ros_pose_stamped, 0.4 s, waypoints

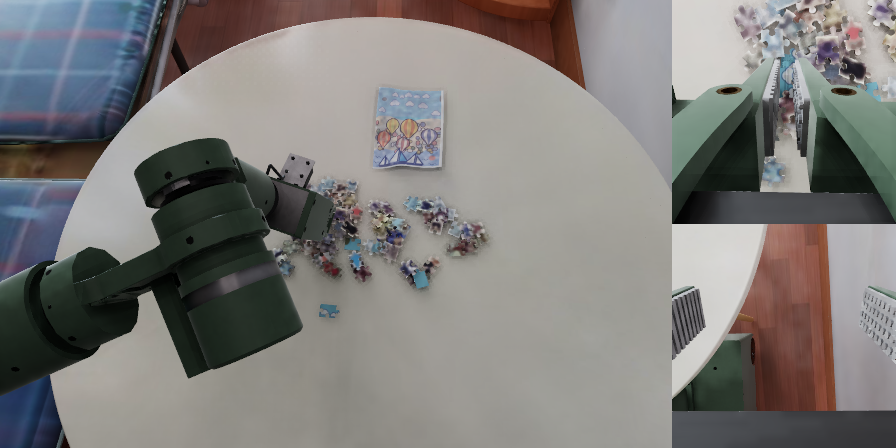R 321 -433 131, 32 1 -95, -2 -100 -2, 85. L 544 49 37, 38 -6 -93, -24 -97 -4, 8. Camera 279 -48 604, 41 10 -91, 12 -99 -6
right_pose: {position: {x: 0.3215, y: -0.4327, z: 0.1309}, orientation: {x: -0.987, y: 0.011, z: -0.160, w: 0.008}}
right_gripper: {position: 0.0852}
left_pose: {position: {x: 0.5435, y: 0.0491, z: 0.0369}, orientation: {x: 0.973, y: -0.124, z: 0.193, w: 0.005}}
left_gripper: {position: 0.0082}

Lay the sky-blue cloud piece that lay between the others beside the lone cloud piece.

left_pose: {position: {x: 0.5150, y: 0.0067, z: 0.0327}, orientation: {x: 0.917, y: -0.361, z: 0.163, w: 0.044}}
left_gripper: {position: 0.0057}
